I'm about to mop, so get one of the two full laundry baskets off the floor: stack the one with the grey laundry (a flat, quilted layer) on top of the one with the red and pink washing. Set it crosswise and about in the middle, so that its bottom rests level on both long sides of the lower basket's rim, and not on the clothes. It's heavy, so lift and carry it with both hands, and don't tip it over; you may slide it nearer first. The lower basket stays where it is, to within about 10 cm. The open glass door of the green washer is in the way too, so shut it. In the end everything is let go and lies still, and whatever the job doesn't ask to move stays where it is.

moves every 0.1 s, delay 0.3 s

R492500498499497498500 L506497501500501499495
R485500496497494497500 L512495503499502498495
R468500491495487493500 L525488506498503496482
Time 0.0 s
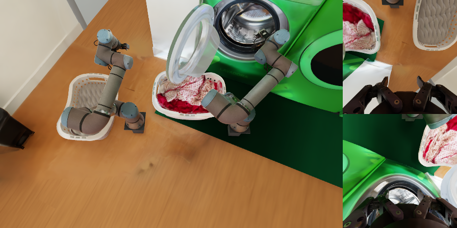C566 R643772489506586551400504505088 L402775501503587550400501504088

R454500487492481491500 L536483508498505494482
R438499480490473487500 L549476511497506491468
R426499473488467485500 L560471512496508490470
R419500467487462483500 L568468513496509489460
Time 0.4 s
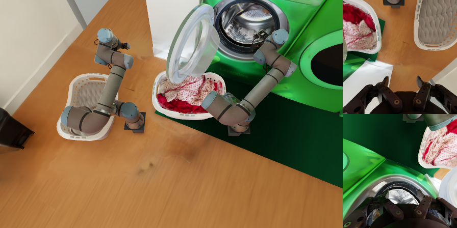C566 R640772488506587550400507500088 L404774502504587549400502505084

R415501462487459483500 L573466514495509488466
R416502457488456483500 L575465514495509488460
R418503454488455483500 L577464513495509488466
R422504451489454484500 L577463513495509489460
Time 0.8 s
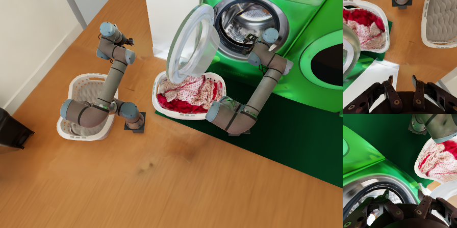C566 R624772482504590543405517474088 L417768505514587547401510511058

R425504449489454485500 L577463512495509489465
R426505446490452486500 L580462512495508489471
R427505443490450486500 L582461511495508489480
R428506440490448487500 L585460511495508489488
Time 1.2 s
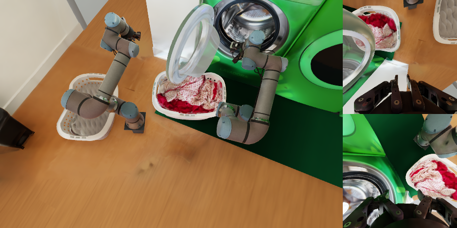C566 R604773471503594535424525440088 L435759509526587542404521518025

R429507437490447487500 L586460510496508489500
R429507435490446488500 L587459510496508489500
R429507433490445489500 L588459509496507489500
R427505432491445490500 L588459509497507489500
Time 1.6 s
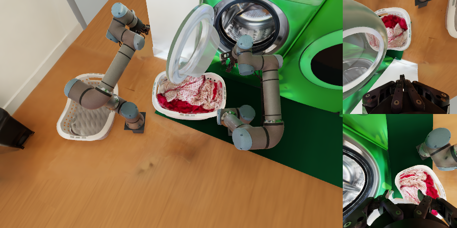C566 R587774457501596528458526413088 L454750513537585536407530523000

R424503430491445491500 L589459509497507489500
R420499427491445492500 L590459508497507489500
R416496424491445493500 L591458508497506489500
R413494423492447494500 L591458507498506489500
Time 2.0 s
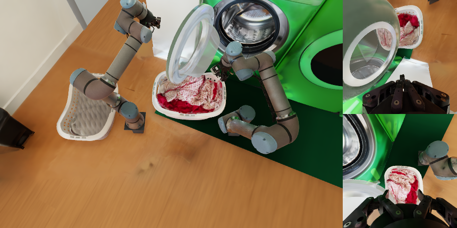C566 R568776439499598519509519402088 L478739517548582531413540528000

R411493422493449495500 L591458506498506489500
R421494430494457496500 L581463505499505490500
R430495438495464497500 L571468504499504491500
R447497452496473498500 L555475503500503493500
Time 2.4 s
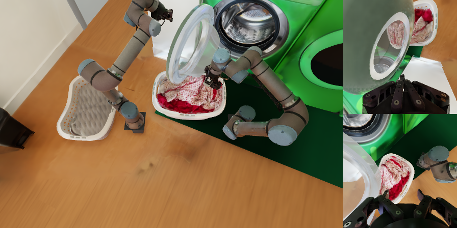C566 R548775421498599512552511415088 L499729520557578527418548532000

R461498464497481499500 L541482502500502494500
R475499476499488499500 L527488501500501496500
R485499486499493500500 L516493500
R492499492500496500500 L509496500
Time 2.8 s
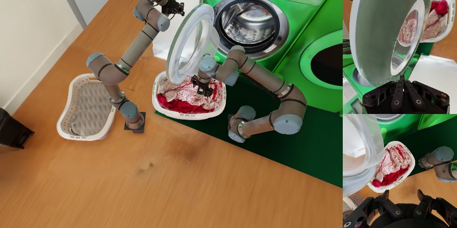C566 R533774406498600507574506433088 L515722521563574525423554534000

R495499496 L505498500
R497499498 L503499500
R498499499
hold
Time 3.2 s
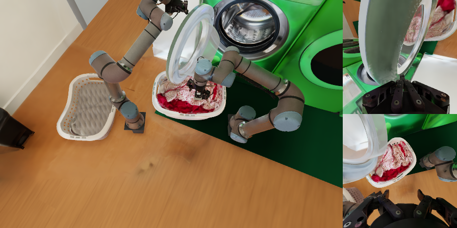C566 R530774403498600506577506437088 L518720521564573525424556534000

hold
hold
hold
hold
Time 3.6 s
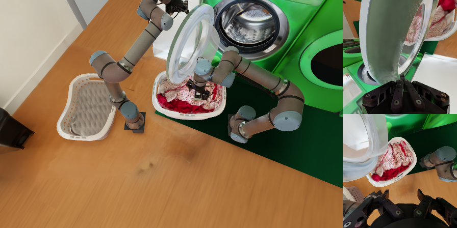C566 R529774403498600506578506438088 L519720521565572524424556534000

L501500497
L504500495499501500500
L509499490495499501500
L513499486491498502500
L520499480484493504500
L525500476479489505500
L538501467478490505500
L551501459479493504500
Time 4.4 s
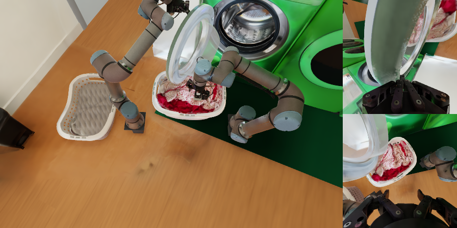C566 R529774403498600506578506438088 L521720520564573522424557532000

L566501456485500501500
L578500454491507498500
L589500459497511494500
L596500464501513491500
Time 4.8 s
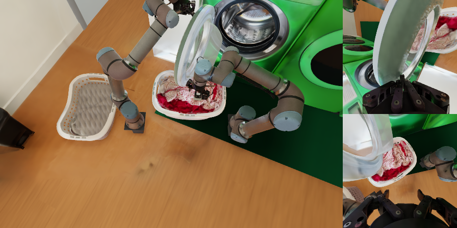C566 R529774403498600507578506438088 L530720513560578514420558516000

L601501474505512489500
L604501482508510487500
L605502494510507486500
L605502504512505484500
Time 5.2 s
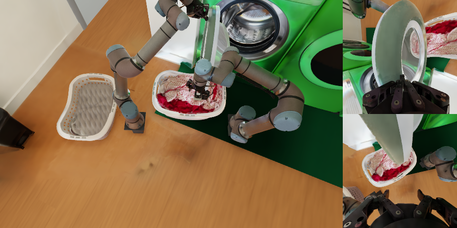C566 R529774403498600507578506438088 L550720504564577506424562519000

L603503517514502483500
L602503526516499481500
L595503536517496481500
L589503543517493480500
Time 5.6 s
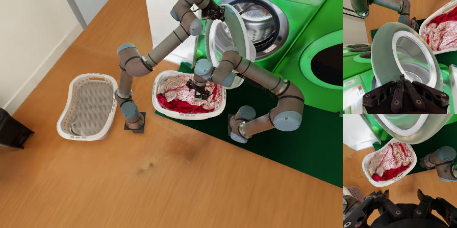C566 R529774403498600507578506438088 L575720503573568507433568529000

L575503545515492481500
L563503545514491483500
L548503539511492486500
L536503534509493488500
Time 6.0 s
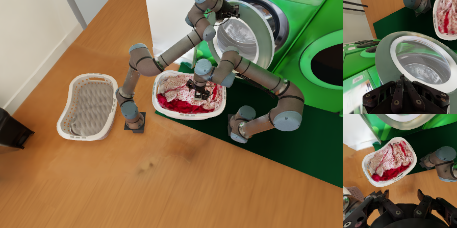C566 R529774403498600506578506438088 L598721511582555518443573538000

L525503526507494491500
L517502520505496493500
L510502513503497496500
L506501508502498498500
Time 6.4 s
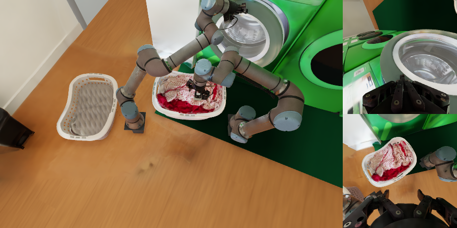C566 R529774403498600506578506438088 L612721522587541529450576542000

L503501505
L501501503
hold
hold
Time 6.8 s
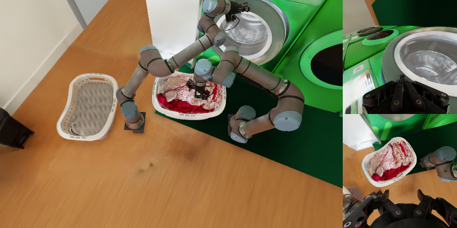C566 R529774403498600506578506438088 L614722525587537532452576543000

hold
L501501502
L502501503500499500500
L504501505500498500500
L505501507500496500500
L506501508500495500500
L507501509500495500500
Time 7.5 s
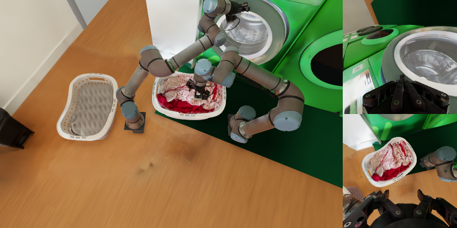C566 R529774403498600506578506438088 L614722526587537533452576543000

L506500508500495500500
L505500507500496500500
L504500504
L502500502
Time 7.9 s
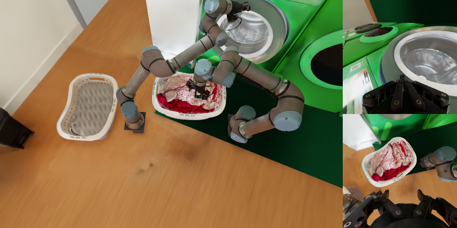C566 R529774403498600506578506438088 L616722528586536536450576542000

hold
hold
hold
hold
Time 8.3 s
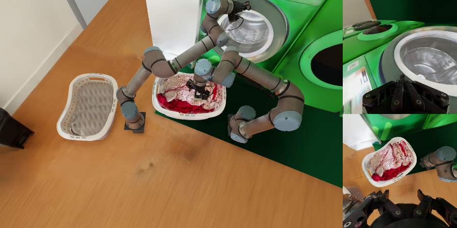C566 R529774403498600506578506438088 L617722529585536539449576540000

L497499493
L494498486
L479501481498500502500
L464502478498500503500
L441514494494500507500
L422524511492499510500
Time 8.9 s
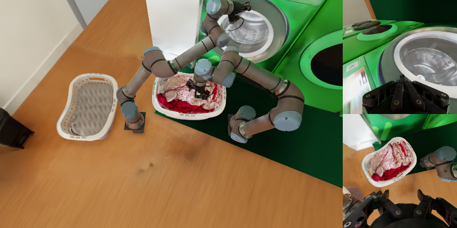C566 R529774403498600506578506438088 L617723528584537539449576540000

L406534526489498512500
L396540536487498514500
L391544538485497514500
L388546538485496513500
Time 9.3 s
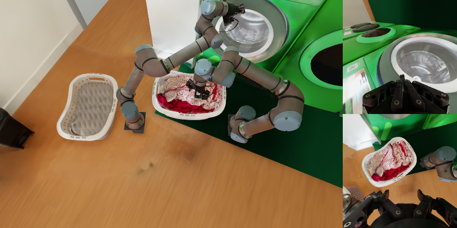C566 R529774403498600506578506438088 L605725526582543537445575537000

L387548536484494512514
L386549534484493511508
L386550532483492511521
L386551530483491510521
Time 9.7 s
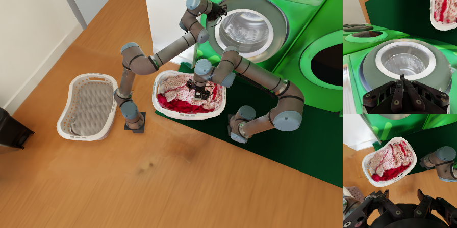C566 R529774403498600506578506438088 L580736534576556533436572526000

L386552527483490510528
L385553525483489509523
L385554522483488509534
L385555520482487508527
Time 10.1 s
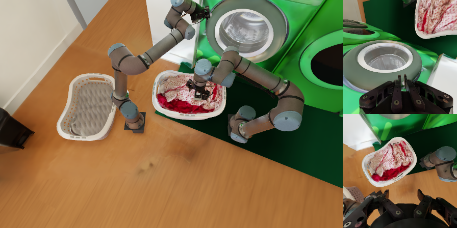C566 R529774403498600506578506438088 L553748541569567529428569512013

L385555517482486508533
L385555515483485508526
L385555513483484508533
L385555511484484507526
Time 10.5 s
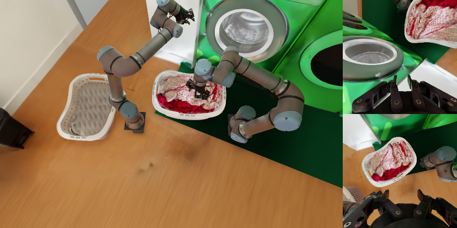C566 R529774403498600506578506438088 L522763547560576525423563493041

L385556508484483507533
L385556506484482507527
L385556503484481507520
L385556501485481507513
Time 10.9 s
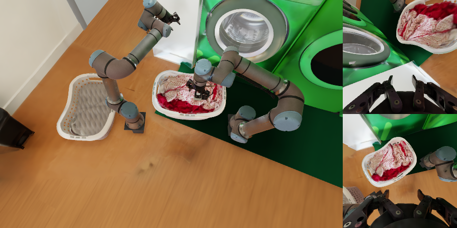C566 R529774403498600506578506438088 L495776550552583521421556474068

L385556498485480507507
L385555495486480507500
L385555493487480507500
L385555491487479507500
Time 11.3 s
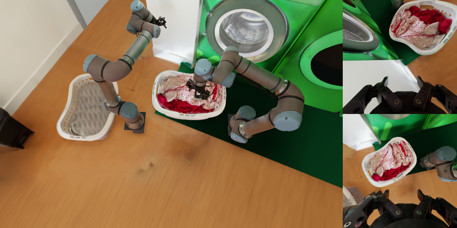C566 R529774403498600506578506438088 L471788550545588517423548457088

L385554488488479507500
L385554486488479508500
L385553483489479508500
L385553481489479508500
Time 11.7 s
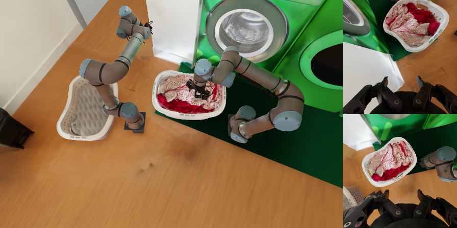C566 R529774403498600506578506438088 L443802548537592514429538440087

L385553478490478508500
L385553476490478508500
L385553473491478508500
L385551471491479508500
